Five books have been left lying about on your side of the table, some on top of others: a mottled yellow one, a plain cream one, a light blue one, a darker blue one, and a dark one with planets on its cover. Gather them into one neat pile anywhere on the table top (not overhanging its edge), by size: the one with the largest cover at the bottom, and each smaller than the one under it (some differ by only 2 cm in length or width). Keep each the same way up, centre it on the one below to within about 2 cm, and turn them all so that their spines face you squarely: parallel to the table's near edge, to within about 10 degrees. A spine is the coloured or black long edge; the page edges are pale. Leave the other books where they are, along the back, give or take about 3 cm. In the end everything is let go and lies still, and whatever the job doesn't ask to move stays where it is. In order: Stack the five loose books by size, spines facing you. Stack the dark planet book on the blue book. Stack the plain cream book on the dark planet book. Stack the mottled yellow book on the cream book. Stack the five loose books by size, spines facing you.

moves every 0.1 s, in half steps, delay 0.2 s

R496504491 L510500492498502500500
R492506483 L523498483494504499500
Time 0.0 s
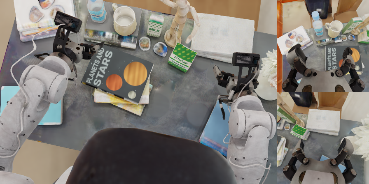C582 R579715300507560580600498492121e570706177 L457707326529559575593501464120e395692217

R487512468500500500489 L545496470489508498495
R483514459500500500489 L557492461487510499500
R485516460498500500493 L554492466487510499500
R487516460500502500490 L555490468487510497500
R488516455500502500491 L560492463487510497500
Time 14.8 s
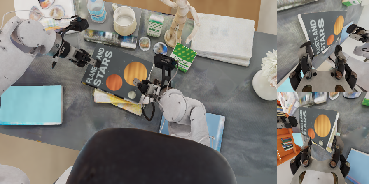C582 R504732290457576548584554490071e548708188 L461732309567573484566432467071e387671248

R489498504 L491500508
R492500502 L497500503
Re513500503
Re513500503
hold
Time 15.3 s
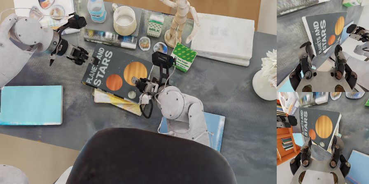C582 R502732291456576547583554490071e550708190 L459732310566574484567433467071e386669250

hold
hold
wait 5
R500508498 L500508498500502498500
R497516495500502502500 L500516498
R497530495 L500530498
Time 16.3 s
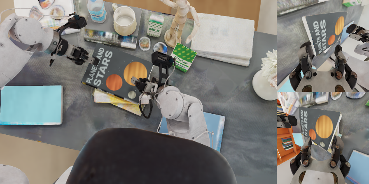C582 R502733291456576547583554490071e551708190 L459733310566573483566433466071e387669250

R497538497 L500538498
R495528503498500500493e506500501 L505532495498500500493e503498505
R489516506498500500493e506500509 L513518493498500500493e502494508
R491504508502500498484 L509506496500500502484
R493502506502500500488 L506502499500500500488
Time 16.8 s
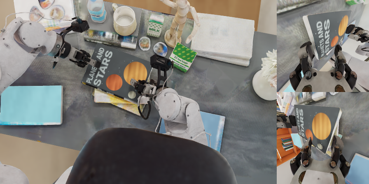C582 R501739291456576547583555489066e551708189 L461739309566573482565432466066e388670251

R493496504500500502482 L507498496500500498482
R490492500500498502486 L511492496500500498486
R496474493500496502489 L524476487499502496489
R501458485501496504494 L536462478501502494494
R522460477503496503500 L556468464500500492495e484488491
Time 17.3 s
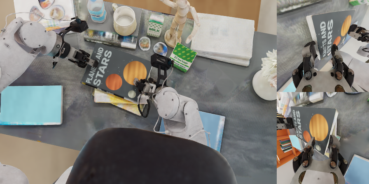C582 R503740291458578547584553487047e553708189 L459739310564575484568435467047e387669251

R535474464503494503500e551498471 L571480448498500490500e487496488
R529484465503494503500e551496473 L562490446496504493500
R531486465502494502506 L564490445496502493506
R536486460502494502500 L570492442498500492500
R540488457500494502500 L573494438498502490500
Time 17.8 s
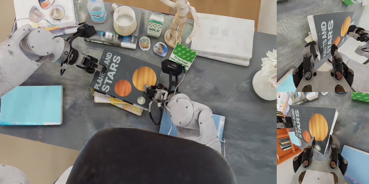C582 R513737284458578546585552489046e562708183 L469736303566574486568433469046e384668248

R538490457501494504500 L572494436496502491500
R542490456503494503500e552482456 L574492435496502493500
R540490457502494502500e556478457 L574490435498502492500
R542488456500494502500 L574490435498502490500
R542488456500494502500 L574490433496502491500
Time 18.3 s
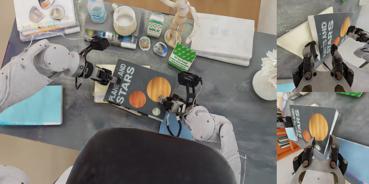C582 R527737274458579545586551491046e572704172 L483736291568572488567431471046e385671246

R540490457502494502500 L572490434496502491500
R540490457502494502500 L572488434498502490500e519534484
R541490454501494504500e541462452 L574488433498502490500e523538481
R540490457501494504500e541460454 L574486435496500491500
R540490457500494502500 L575484437496500491500
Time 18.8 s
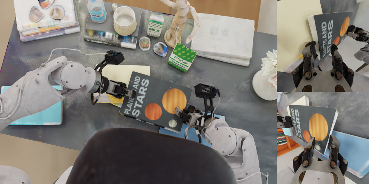C582 R541737263457579543586550493046e580697161 L496737279570570489566430473046e388677243

R539490455500494502500 L574484435498502490500
R538490457502494502500 L572484434498502490500
R538492457502494502500 L572486434498502490500
R539492455501494504500 L571486432496502491500
R536492458501494504500e512460463 L570486434496502491500
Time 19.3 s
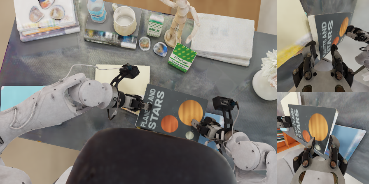C582 R556737253458580542587548496046e586688150 L510737268573568490565428475046e394684240

R532504460e509464467 L565494439498502490500
R524514466 L558502445498502490500
R515514472499496504500 L549504451496502491500
R506508480501496504500 L540502459496502493500
R501504485503496505500 L536498466496502493500
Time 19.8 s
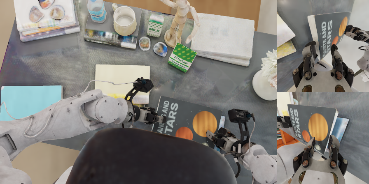C582 R567740244458581541588547497046e587681142 L521740258575566491563426477046e400690237

R494500491501496506500 L529492471499502494500e517516484
R491500494501496506500 L526492476499502494500e515514485
R489500496503496505500 L524492479496502493500
R489500496503496505500 L524492480498502492500
R487500495503496505500 L524492480499502494500
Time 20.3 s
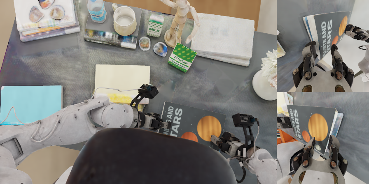C582 R571743241458581540588547498046e587679141 L525743254575566491563425478046e404693234

R489500494501496506500 L524494480499502494500
R489500494501498506500 L524494480498502492500
R485496499503498505500 L521490481498502492500
R482494502503496505500 L517486484499502494500
R480492502503496505500 L516484486499502494500
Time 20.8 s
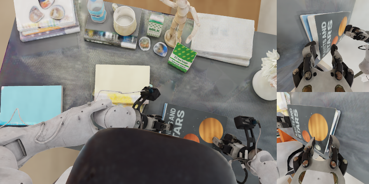C582 R573745239458581540588547497046e587678140 L527745253575565491562425478046e405694233

R480490502503496505500 L516484486499502494500
R480490502503496505500 L516484486499502494500
R480490504503496505500 L516482486499502494500
R480490504503498505500 L516482486499502494500
R480490502503498505500 L516482486499502494500
R480490502503496505500 L516482486499502494500
R480490504503496503500 L516482488499502494500
R480490504503496503500 L516482488501502494500
R480490504503496505500 L516482488501504494500
R478490505503496505500 L516484486499504494500
R478490505503496505500 L516484486499502494500
R478490505503498505500 L516482488499502494500
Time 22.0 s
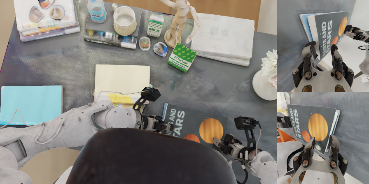C582 R573745239458581540588547498046e587678140 L527746253575566491563425478046e405694233

R478490503503498505500 L516482486499502494500
R478490503503496505500 L516482486499502494500
R478490503503496503500 L516482486499504494500
R478490503503496503500 L516482486499504494500
R478490503503496505500 L516482488498502492500
R478490503501496506500 L516482488498502492500
R478490503501496506500 L516482488499502494500
R478490505503496505500 L514482491499502494500
R478490505503496505500 L514482491499502494500
R478490505503496505500 L514480491501502494500
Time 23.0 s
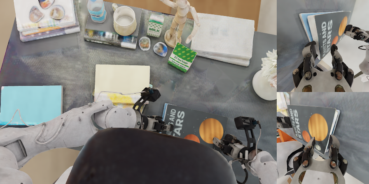C582 R573745239458582540588547498046e587678140 L527746252575565491563425478046e405694233

R478494505503494505509 L514484487501500494514
R478498505503492505500 L511488485499498494500
R482500502503494505514 L507492484
R488502502503496503505 L503494487499500496493
R496498499501498504511 L498490492499500496504
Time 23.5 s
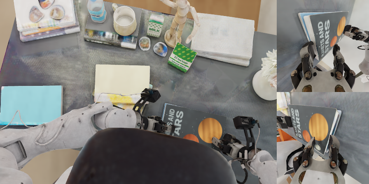C582 R572746240456581539588548501051e588679141 L527745251576565492562424479060e405694232

R500492498500498502507 L495486495
R504488499502498500515 L494482499500500498513
R508486498502500500510 L490488502500500500509
R493472504498500500506 L481490506500498500506
R477460509 L471490510
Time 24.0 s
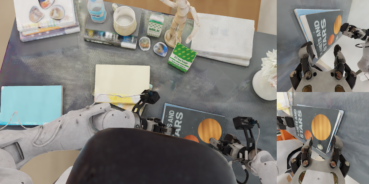C582 R572744239454580539587550501070e588679141 L526742250577563491560423479070e402693231

R453466520498494500500 L450496517500496502500
R440480525494494501500 L437498520499496504500
R440488525492494502500 L439502519
R438486525492492502500e539510547 L441500521501498504500
R432486529490492502500e545512560 L435502520499496504500
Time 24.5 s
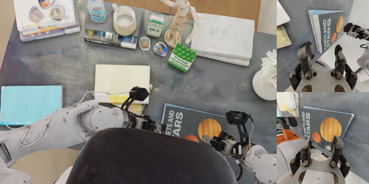C582 R561739243453581533586550499071e592680146 L515741254576564492562424481071e394688230

R428484528490490502500 L429502523499496504500
R455488520496492501500 L454502514
R456486522496494501500 L456500513500496502500e474480483
R443488522488494501500e528514572 L444498514498496502500e467472480
R430484527488492502500e530518592 L427504522499496504500
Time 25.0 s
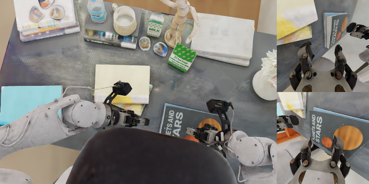C582 R548737248450583524586551499071e598684159 L502741257575566493564425482071e385681229

R459488519494494499500 L454502514
R457488519494494501500 L455502512501498504500
R443488522488494501500 L444500514499496504500
R429484529486492503500e501518600 L426504520499496504500
R454486522494494501500e515496572 L453502512
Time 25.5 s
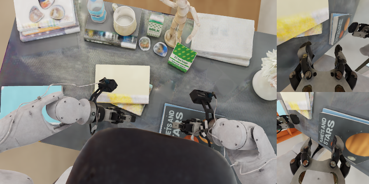C582 R534734252449585512585552497071e601689176 L488741261573568495566427485071e378673226

R461490520496494499500 L452504512501496504500
R445488520488494501500 L441500512499496504500
R428482526486492503500 L426504518499496506500
R455488520494494501500e498494568 L453504512
R457490517494494501500e500486567 L453504510
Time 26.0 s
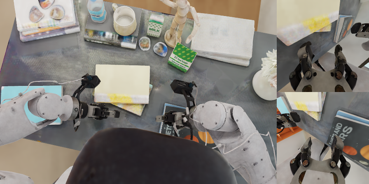C582 R520731257447585500585553495071e598692195 L474741265572569496568428487071e371663225

R449492519489494498500 L441502511498498502500
R429484523488492501500 L424506516499496506500
R454488516494496501500 L453504510
R454490516494496501500e485486556 L453504510499496504500
R442492514488496501500e476482570 L441500511
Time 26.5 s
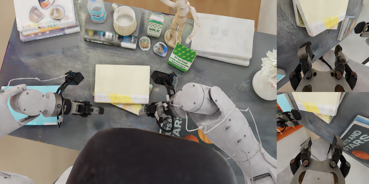C582 R507728262447584491584553495071e592692212 L461742267570571497570430488071e367653225

R431488521488492501500 L423504514499496506500
R456492513494494501500 L451504508499498506500
R455492512494496501500 L452504506501498504500
R441492512490496502500e466482552 L440502507500498502500
R426488516490496502500e456476563 L422506510499496506500
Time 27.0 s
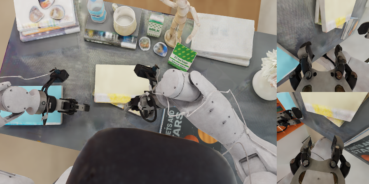C582 R495727265446582482584553493071e584690225 L449742269570572497571430490071e365644226

R430494519492496502500 L422504508497496507500
R427492513493496504500 L422504506497496507500
R427494511493496504500 L423506504497496507500
R427492511493496506500e447482538 L423506502499496506500
R427494511493498508500e448480534 L421504503499498504500
